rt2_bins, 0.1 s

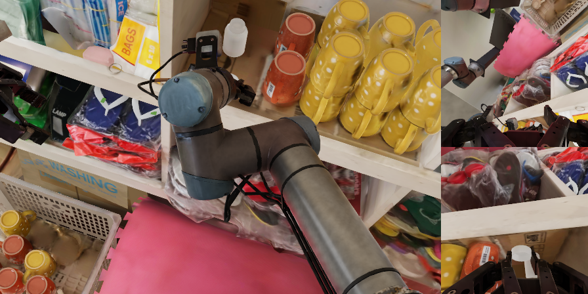R 595 -70 57, 66 -28 -70, 42 91 3, 36. L 405 234 172, -3 -69 -72, 90 30 -32, 88. Camera 8 -2 854, 48 -6 -88, 3 -100 8

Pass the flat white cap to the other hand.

0 125 130 130 130 124 127 255 128 127 128 127 128 125 0
